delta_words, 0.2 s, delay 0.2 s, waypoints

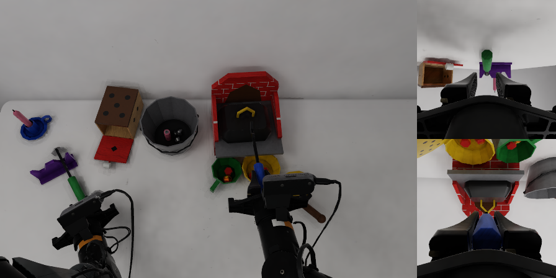R 103 602 207, -5 50 87, -100 1 -6, 19. L -303 720 178, -47 47 75, -84 1 -54, 31. Camera 776, 0 90 44, 100 0 0

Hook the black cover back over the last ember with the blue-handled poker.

R right 4 down 6 near 5 tipnear 1 close 19 L away 1 tipaway 0 open 1
